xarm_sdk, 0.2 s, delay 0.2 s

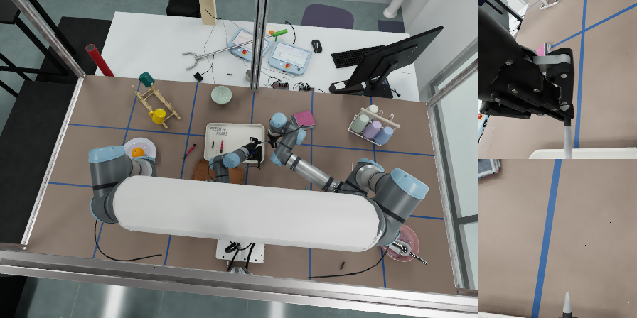R 552 -142 100, 5 1 -100, -99 -15 -5, 10. L 519 -67 118, 61 -48 -63, -76 -12 -64, 28. Camera -146 8 1650, 35 2 -94, 8 -100 1
right.set_servo_cartesian([552.1, -142.4, 99.6, -177.3, -0.1, -81.4])
right.set_gripper_position(94)
left.set_servo_cartesian([518.9, -66.9, 118.1, -134.6, -26.4, -105.0])
left.set_gripper_position(269)

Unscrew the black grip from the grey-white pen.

right.set_servo_cartesian([552.2, -142.2, 99.9, -177.3, -0.1, -81.3])
right.set_gripper_position(2)
left.set_servo_cartesian([525.6, -85.9, 114.6, -134.5, -26.3, -104.9])
left.set_gripper_position(266)
